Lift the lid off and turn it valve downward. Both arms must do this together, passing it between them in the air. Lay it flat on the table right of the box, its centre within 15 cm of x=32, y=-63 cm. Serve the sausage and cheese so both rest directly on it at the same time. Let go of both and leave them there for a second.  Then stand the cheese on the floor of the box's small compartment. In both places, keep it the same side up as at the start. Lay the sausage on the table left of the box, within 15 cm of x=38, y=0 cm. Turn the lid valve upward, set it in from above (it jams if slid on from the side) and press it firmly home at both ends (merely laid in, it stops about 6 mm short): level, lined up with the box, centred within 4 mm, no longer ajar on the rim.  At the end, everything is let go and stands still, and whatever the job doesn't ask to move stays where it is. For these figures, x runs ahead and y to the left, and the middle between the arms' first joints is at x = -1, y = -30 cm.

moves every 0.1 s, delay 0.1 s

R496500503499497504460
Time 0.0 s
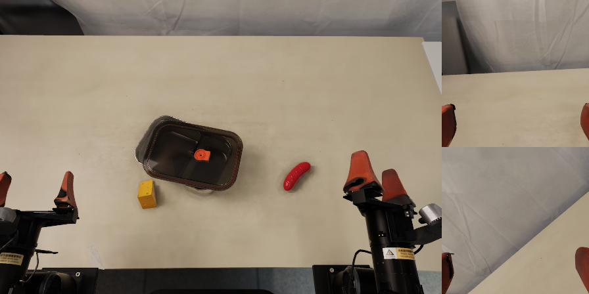C564 R567623303505498600574567498103 L418631302498511599600506502102

R491501506498494509460
R480503513494489519463
R472502519491485527483
R461505523486484532494
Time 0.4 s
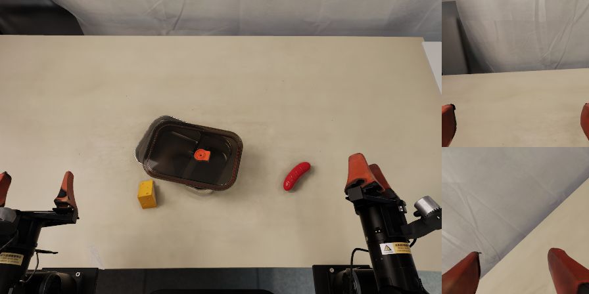C564 R562625306494505600566575500055 L418631302498511599600506502102

R454507525483485534500
R446516522480487531500
R441523519478490529500
R438530511477493522500
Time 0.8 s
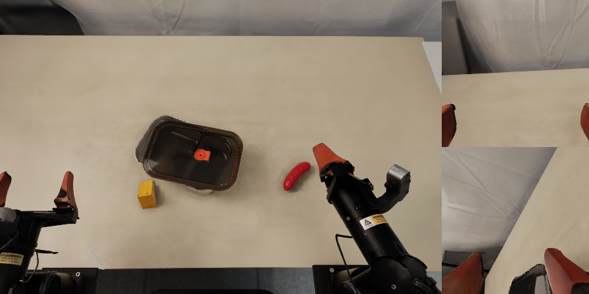C564 R545632312469523592537592489052 L418631302498511599600506502102

R436533504478495518500
R438537494482496511500
R441540487485498508500
R447539479490498504500
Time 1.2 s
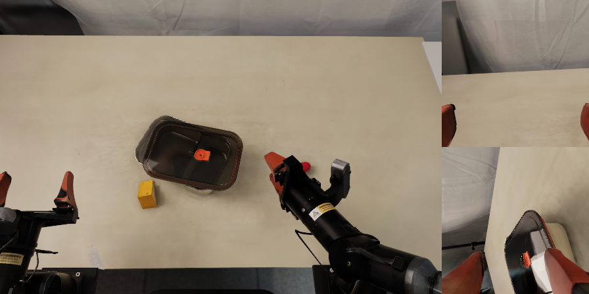C564 R524646311457541580524591466052 L418631302498511599600506502102

R452538475494498503500
R465528478498499502500
R475518483500499502500
R487507492
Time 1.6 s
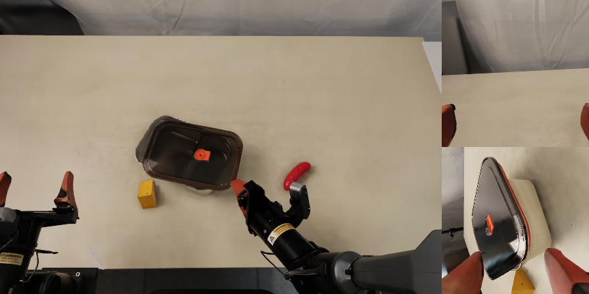C564 R509659302453549574526587459052 L418631302498511599600506502102

R494502498
R497499502
R498498503
R498497503
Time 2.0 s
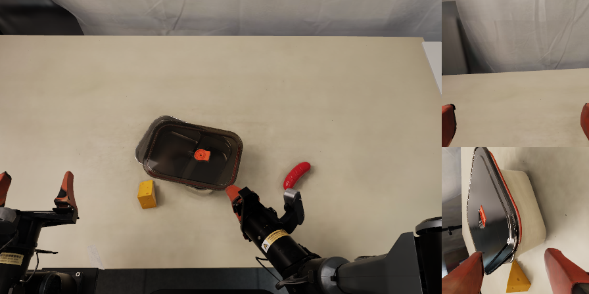C564 R507661300453549574526587459052 L418631302498511599600506502102

R498497502
R499498502
hold
hold
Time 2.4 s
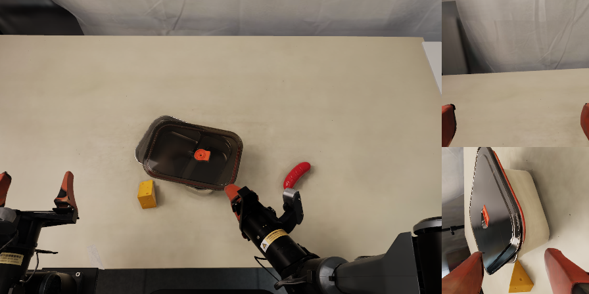C564 R507660301453548574525588460052 L418631302498511599600506502102

hold
hold
R499502504
R497503508
R494506515501499500500
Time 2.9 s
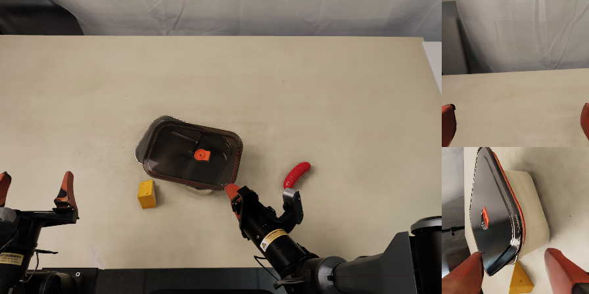C564 R507661301454548575525588459052 L418631302498511599600506502102

R491508519501497500500
R489510520501497500500
R488510519500497501500
R488509516
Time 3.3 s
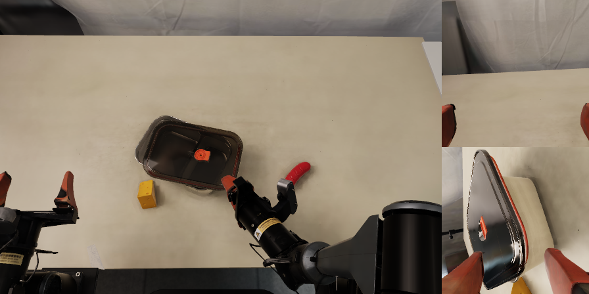C564 R505664307454548575526588460052 L418631302498511599600506502102

R489508514
R491506511
R493504508
R496502504
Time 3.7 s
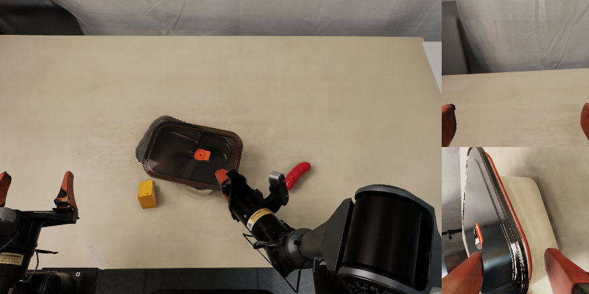C564 R501667312453548574525588460052 L418631302498511599600506502102

R498500502
R499500501501499500460
R499499500501499500460
R499499500500499500463
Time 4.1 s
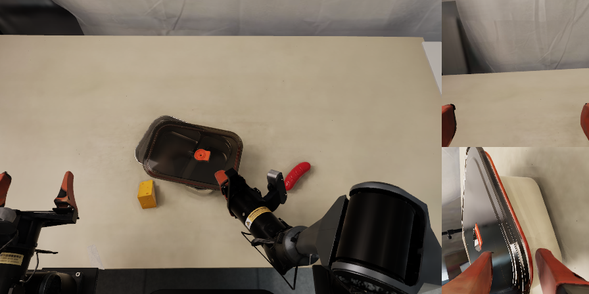C564 R501667313453546575525589461031 L418631302498511599600506502102

R500503498499499499476
R502507497497499498478
R502507497497499498478
R502506497497499498478
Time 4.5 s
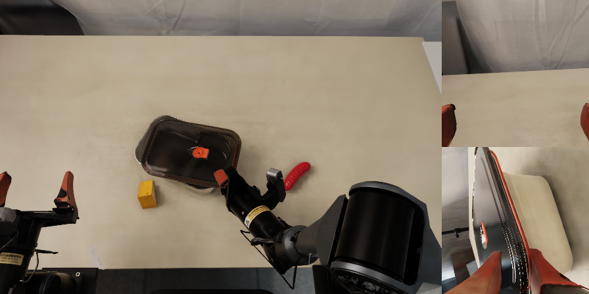C564 R500665314452544576523590463023 L418631302498511599600506502102

R502505497497499498490
R502505497498499498490
R502505497
R502505497
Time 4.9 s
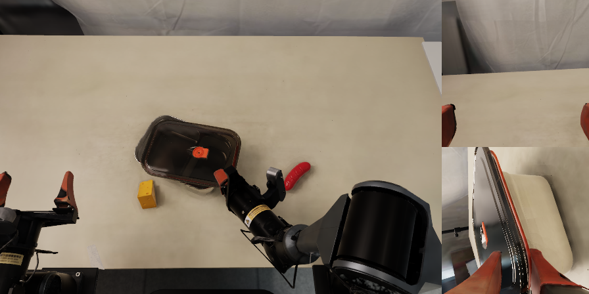C564 R500665314451544575524590463023 L418631302498511599600506502102

R502505497
R501504497
R501504498
R501504498
R501498498500500500490 L499494502501500505460
R501493498501500501490 L498488503503500509460
R501481498504500503490 L497474507507500521460
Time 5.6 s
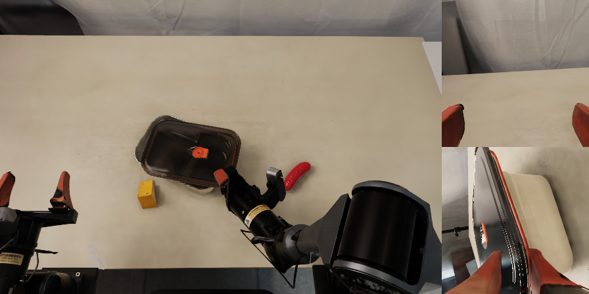C564 R500665314451544575524590463023 L418631302497511599600508502079

R502468499508500505490 L498460510510500530470
R501457502512501506490 L503448514513502537483
R501452505514502506481 L508444516515504540495
R501447508513502506483 L516447517515507542500
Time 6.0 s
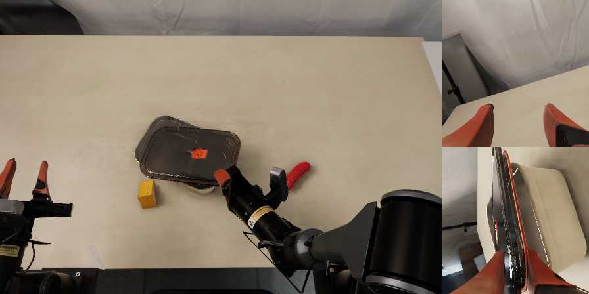C564 R500657312448539576521592467017 L417620306497501600590544503040

R502444511512504506484 L522449518514508543500
R499448517502506508486 L529455519513511542500
R495451524495509511487 L533460519513513541500
R490446534487512519487 L538468518513516540500
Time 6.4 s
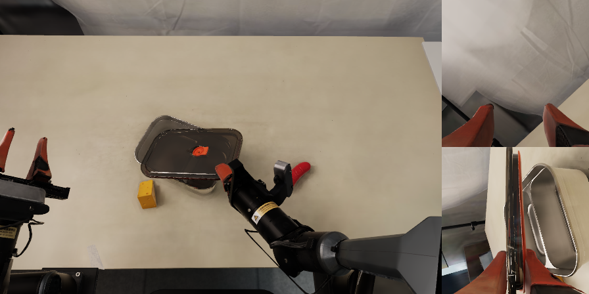C564 R500650312449540576520591464013 L424609311507491599563578502040

R488443540482514524487 L542474517513518539500
R487435541480512528490 L547482515512521538500
R486428539480509531490 L550488513511523537500
R489435533480505529491 L550496509511526535500
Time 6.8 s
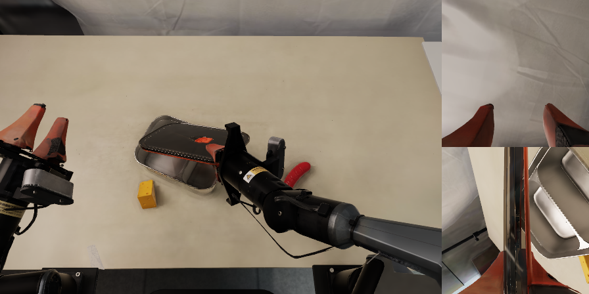C564 R495640320447553566498578437010 L436603317531489595523597504040

R492446526478503526491 L550503505511528533500
R495463519475500523491 L548509500510530530500
R496475515473498522491 L544513496509530527500
R497478511473496522491 L533511494507525519500
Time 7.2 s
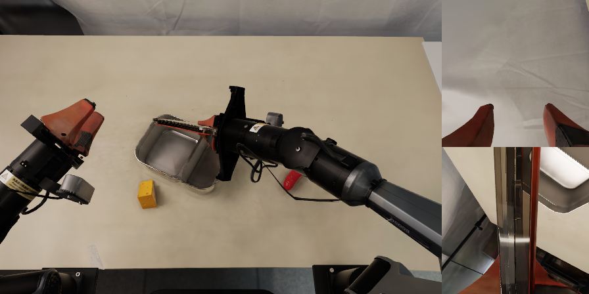C564 R492629326433557548484552416010 L452605319561498579488599511040

R496477506473494523491 L523509494505520513500
R497478504479495519491 L512503496503511506500
R499478505485497516491 L506499499502506502500
R500480509494501511491 L502496501
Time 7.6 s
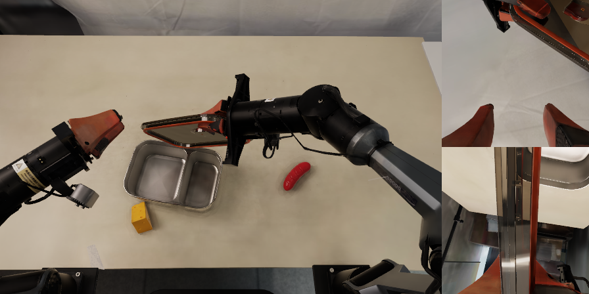C564 R491626325419555523486520403010 L459609317575506566476595519040

R500480514500504507491 L501495502
R500481517504506505491 L501495501
R500481518505507504491 L501496501
R500483518505507504491 L501497501
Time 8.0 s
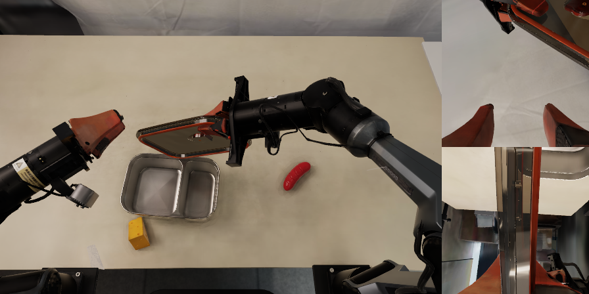C564 R491625323416552516489512401010 L460609317576506565476595520040

R500482518505507504491 L500497501
R501485516504507503491 L500498501
R502491513503506501491
R502495508502504500491
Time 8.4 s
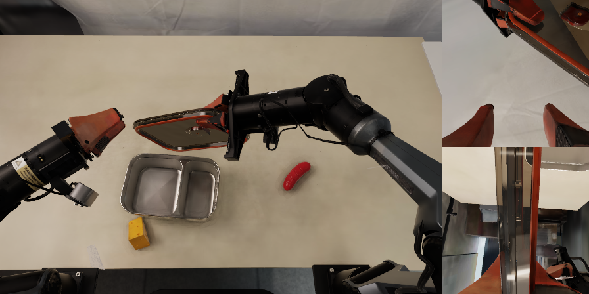C564 R491622326415550519485513402010 L460608317576505565476595521040

R502496504
R501497501
R501498500
hold
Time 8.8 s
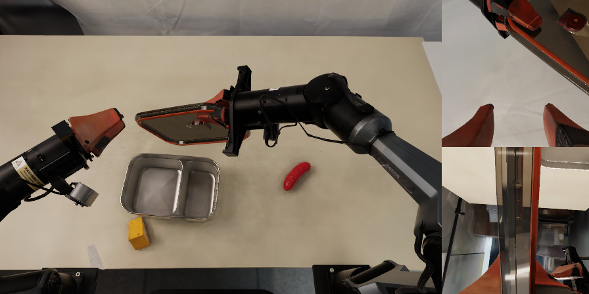C564 R491621328416549522482514403010 L460608317576505565476595521040

hold
hold
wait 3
R500497499 L500500502496499497500
R500494499 L501500503493499495500
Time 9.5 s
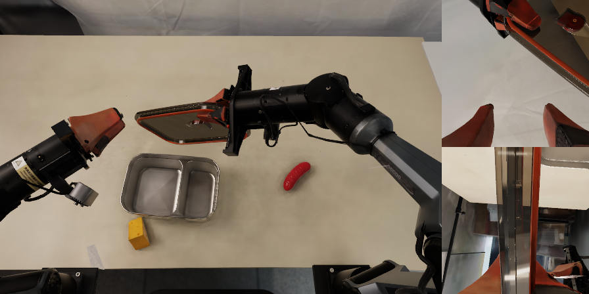C564 R491621328416549523482515403010 L460608317576505565477595520040

R500487500499501501491 L502499508486499488500
R501482499 L503499512480499483500
R502482500495504503491 L504499516474499478500
R503484499492506505491 L504500517471498475500
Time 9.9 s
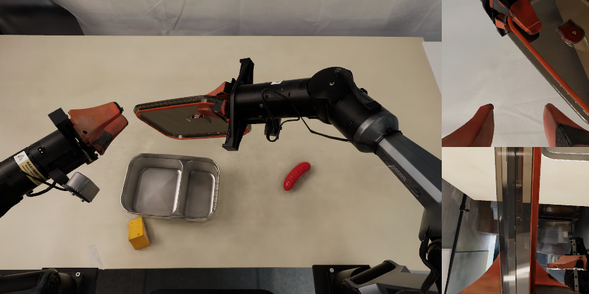C564 R491616329416548525479514403010 L461608320577504564491599505040

R504488499489508506491 L505501517471498475500
R505490500487509507491 L505502516472498476500
R505490501487510509491 L504502513479499482500
R505491502487511509491 L503502510484499487500
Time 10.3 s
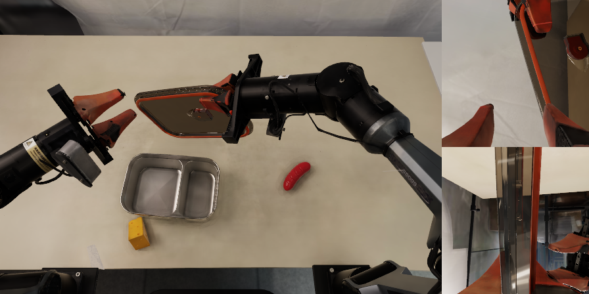C564 R493612330416546529469502405010 L462608325577502564519595474040

R505491502487511510491 L502502505491499494500
R506493502486511509491 L501500502496499497500
R505496503489509508491
R503498502491507506491
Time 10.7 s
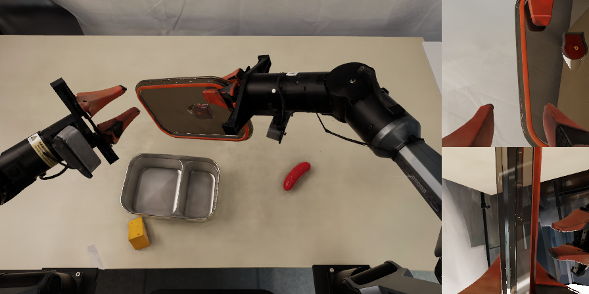C564 R495608330415542533458486410010 L463608327577502564527590465040

R502501501495504504491
R501502501496502502491 L501502500
R500503500497501501491
R500503500
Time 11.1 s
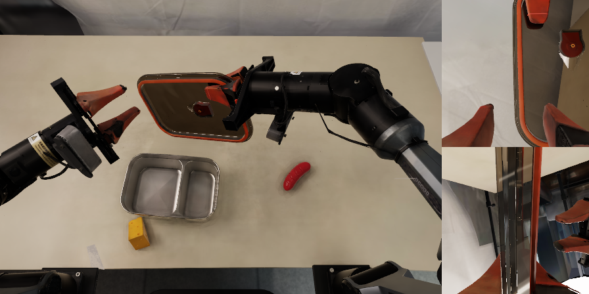C564 R495607331415541534456482412010 L463608327576502564527590465040

R500503500
R499503500
R500502500
R500502500
R499502500
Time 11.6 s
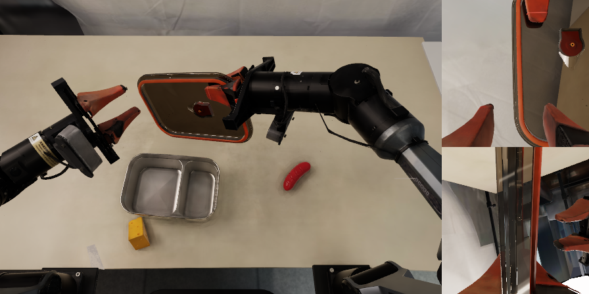C564 R496607331415541534456481412010 L463609327576503565527590465040

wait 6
L503500503
L506499505
L513499512501500499500
L519499519502499499500
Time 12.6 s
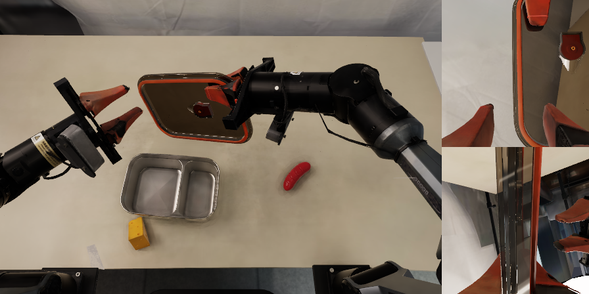C564 R495607331415541534456481413010 L464609327577502564528589464040

L522499523503499499500
L523499524503498499500
L521499522
L519499520
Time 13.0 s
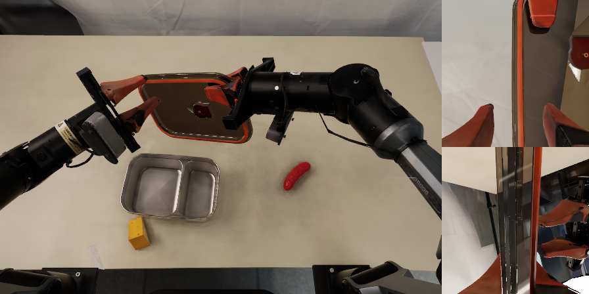C564 R495607331415541534456481413010 L473609334576500565530589465040

L516498517
L515498515
L511498512
L508499509
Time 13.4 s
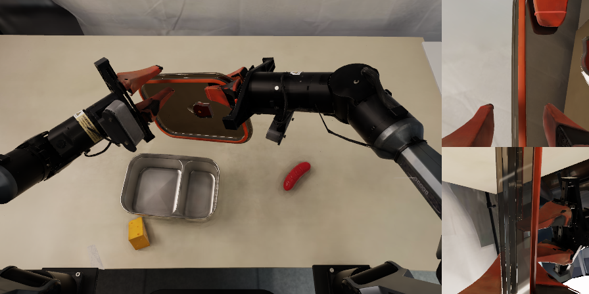C564 R495608331415541534456481413010 L477609338576500565530589466040

L505499506
L503499504
L502499503501500501460
R500500498 L501499503501500501460
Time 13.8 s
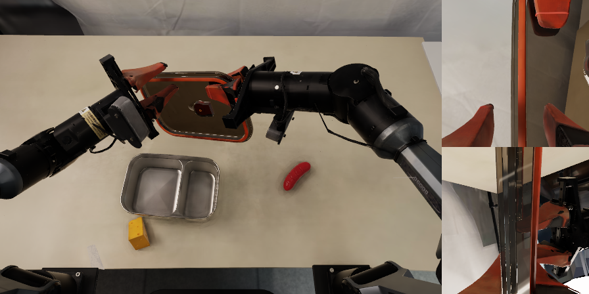C564 R496608332416541535455481413010 L479609340576500565530589466033

R500500498 L501499503502500501474
R499499498 L501500502501500500492
R499499498 L500500501501500500492
R499499498 L500500501500500500492
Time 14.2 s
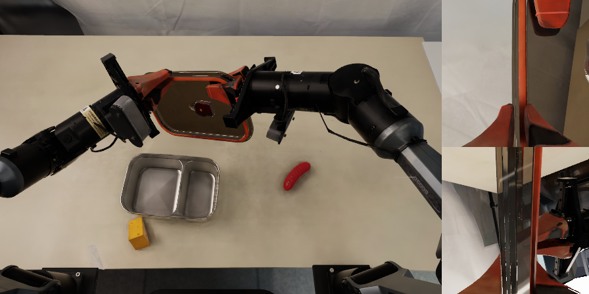C564 R496608332416541535454480413010 L479609340576500566529590466009

R499499498
R499499498
R499500497
R499500498
R499500498
R499499498
R499500498
R499500498
R499500498501499500531
R499500498501499500531
R500500499500500500522
R503501504 L500496498
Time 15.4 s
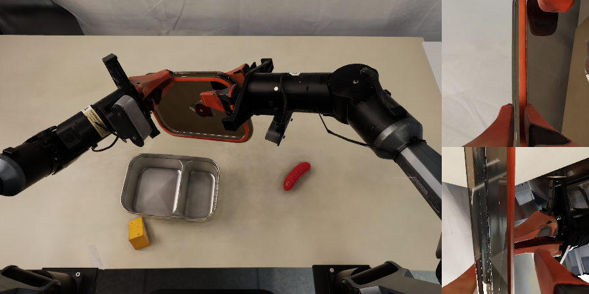C564 R495607330414540532457480412037 L479610341575501566529589466009

R504501506501503500500 L500496498
R504501505501503499500 L500496498
R503501505 L500496498
R507498502 L500496498
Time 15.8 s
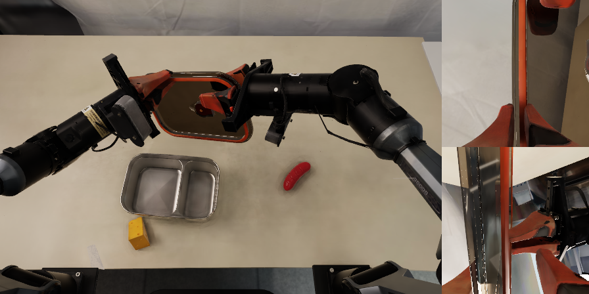C564 R495607330414540532457480412039 L479610341575501566529589466009

R511496499 L500496498
R522492494 L500497498
R531489490 L500497499
R538488485
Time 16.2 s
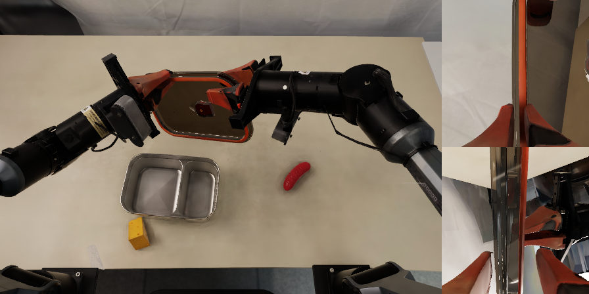C564 R499605330416540536454482413039 L479609340576501566529589466009

R540488483499499498500
R545497492502501492500 L501500500
R548506501504503487500 L502500501
R554517515508505479500 L510504509494500499492
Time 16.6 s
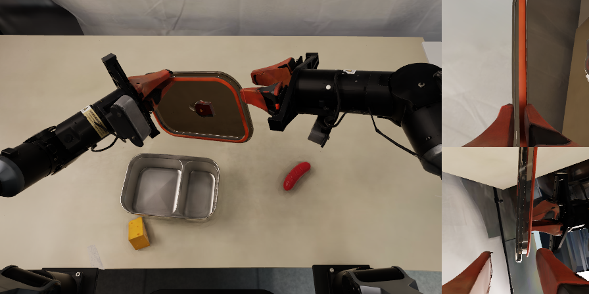C564 R515601328419543539451486414039 L479609340576500565529589466009

R559522525511507474500 L518508517488499498492
R565523528512507470500 L535519528477497497492
R569524529511507469500 L546530535469495496492
R574523528509507468500 L555538534464492496492
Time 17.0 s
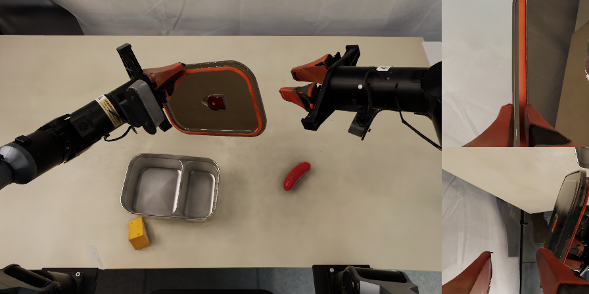C564 R532607334434556549445508417039 L487610346576506565532583455009

R577522526508507467500 L559542529462490496492
R579519521506506467500 L562545518461489496492
R580517518505506467500 L564547510462487497492
R578514512503505468500 L564549499463486497492
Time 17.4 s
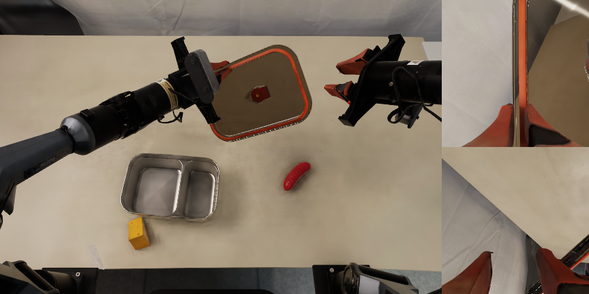C564 R558613342463571560447537424039 L510623355570531565543555428009

R576511508502504470500 L563551491464485498492
R560508505501503476500 L560552479465484499492
R546506504500502482500 L557553471467483500492
R528503503500501489500 L552552462470482501492
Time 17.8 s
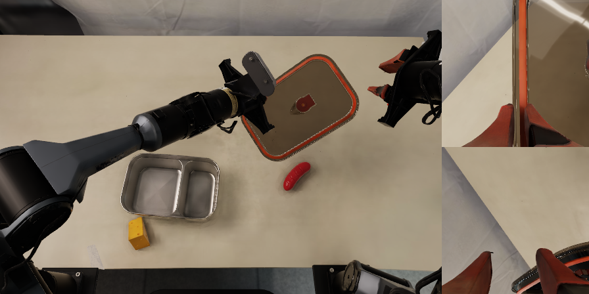C564 R576616343483576563455551426039 L529636351562550561555527421009

R516502503500500494500 L548551456472482503492
R510502503500500496500 L541550449474482504492
R508501503499500497500 L536549445475482505492
R508501503 L529548439477482506492
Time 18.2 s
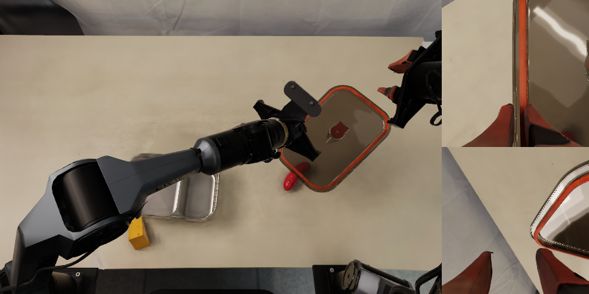C564 R580616343487577563458553427039 L546651336551567554570505428009

R507502503 L524547436479482507492
R505502502 L516546442483484509492
R503502501 L511546450486486510492
R502500501 L505544470490490511492
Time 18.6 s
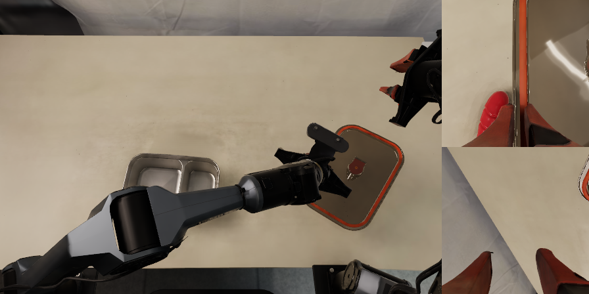C564 R581617344488577562459553426039 L556665316538580546582494443009

L500542486493494512492
L497535498496497510492
L495529503498499508492
L495520503499500506492
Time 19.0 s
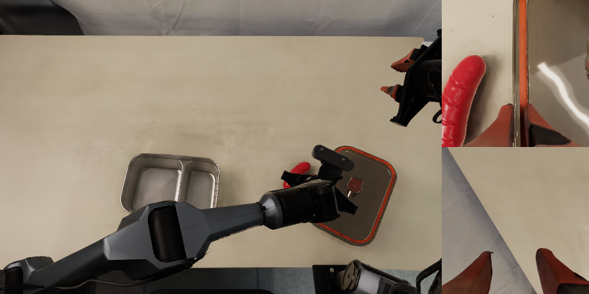C564 R581617344489577562459554426039 L558677311528587541586496450009

L495513503500500505492
L495508503500500504492
L494505502500501504492
L494505502500501504492
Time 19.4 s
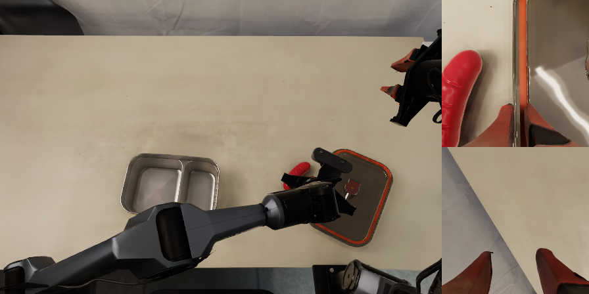C564 R581617344489577562459554426039 L559680311527587541586497450009

L494505502500501504492
L494504502501500504492
L495504502500500503492
L496503502
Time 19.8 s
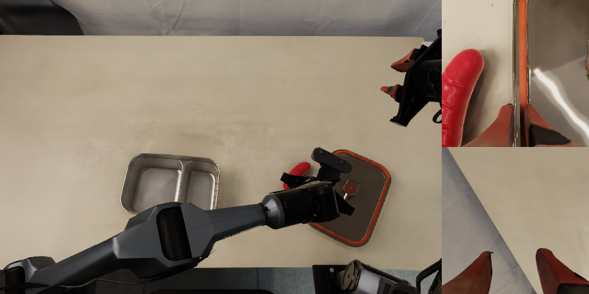C564 R581617344489577562459554426039 L558681311525588540586499449009

L498501501
hold
hold
hold
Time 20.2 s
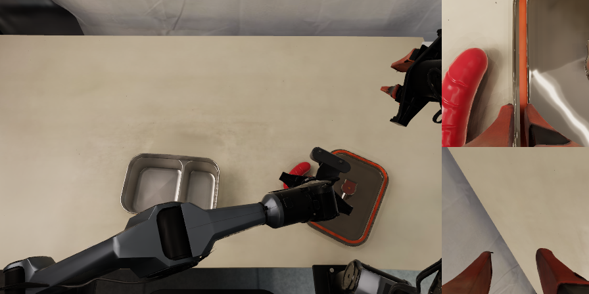C564 R581617344489577562459554426039 L557681311524588540586499449009

L500500500500500500515
L500500500500500500515
L500500499500500500511
hold
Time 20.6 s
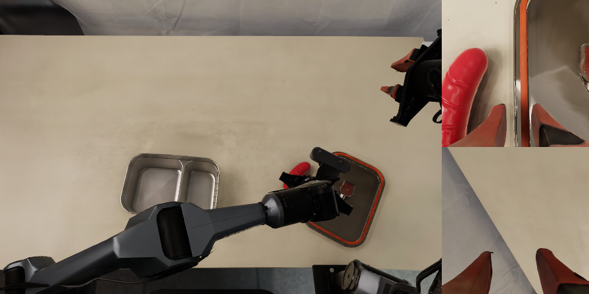C564 R581617344489577562459554426039 L557681311524588540586499449021

hold
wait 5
L499497498
L497494497
L495483494
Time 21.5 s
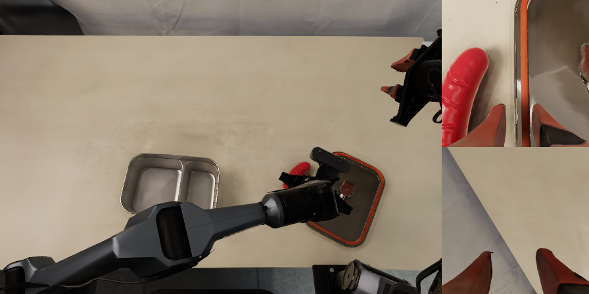C564 R581617344489577562459554426039 L557681311524588540586499449022

L494473491
L488464493500499500518
L480459495498498502518
L463464505496495504509
